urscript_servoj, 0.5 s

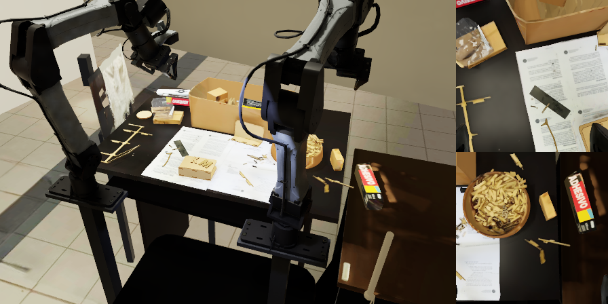R joints -14 77 97 -84 -6 -12, 270 -322 316, 45 1 -89, 0 -100 -1, 93. L joints -21 78 82 -64 -4 -7, 307 171 258, 49 -11 -86, -22 -98 0, 81. Camera -636 -347 712, 78 26 -57, 32 -95 0
servoj([-0.2377, 1.3374, 1.6994, -1.4746, -0.1099, -0.2070]) # right
rq_move(13) # right
servoj([-0.3674, 1.3530, 1.4276, -1.1219, -0.0737, -0.1235]) # left
rq_move(45) # left

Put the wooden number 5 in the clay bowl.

rq_move(10) # right
servoj([-0.0972, 1.2867, 1.5281, -1.3230, 0.0159, 0.0190]) # left
rq_move(19) # left
